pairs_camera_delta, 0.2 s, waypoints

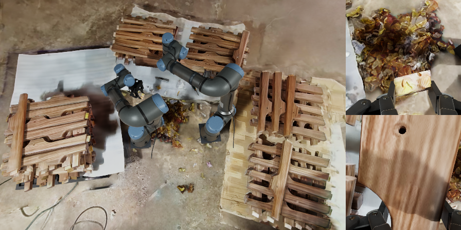R -38 -394 1575, -1 36 93, 3 93 -36, 64. L -251 -155 1587, 39 54 74, -50 80 -32, 45. Camera 1612, 0 -36 -93

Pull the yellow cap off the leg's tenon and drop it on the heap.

R: position x=+0 y=+0 z=+0 grip=-40 | L: position x=+41 y=+36 z=+48 rotation rx=+1.3 ry=+0.3 rz=+5.7 grip=-39
